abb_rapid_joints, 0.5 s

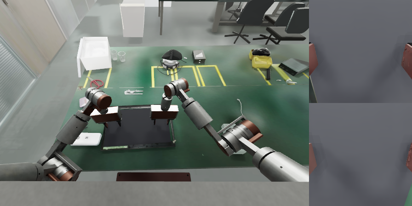R joints 146 -101 -124 -47 27 97 30, 498 -46 23, -1 8 -100, 6 -99 -9, 78. L joints -108 -92 123 -94 -12 107 -42, 480 258 22, 1 -9 -100, 9 -99 9, 77. Torso joints 27. Base. Camera 64 0 778, 62 0 -79, 0 -100 1
T_ROB_R: MoveAbsJ [145.8,-100.9,-124.1,-46.8,26.8,97.2,30.0], vmax, fine, tool0;
T_ROB_R: g_MoveTo 77.7;
T_ROB_L: MoveAbsJ [-108.1,-92.4,123.0,-93.9,-12.1,106.8,-41.5], vmax, fine, tool0;
T_ROB_L: g_MoveTo 76.6;
Set_torso [27.0];
Set_base [0.0,0.0,0.0];

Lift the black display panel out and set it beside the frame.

T_ROB_R: MoveAbsJ [145.8,-101.0,-124.3,-46.6,26.8,96.9,30.1], vmax, fine, tool0;
T_ROB_R: g_MoveTo 76.2;
T_ROB_L: MoveAbsJ [-108.1,-92.4,123.0,-93.9,-12.1,107.2,-41.5], vmax, fine, tool0;
T_ROB_L: g_MoveTo 75.9;
Set_base [-0.1,0.1,0.0];
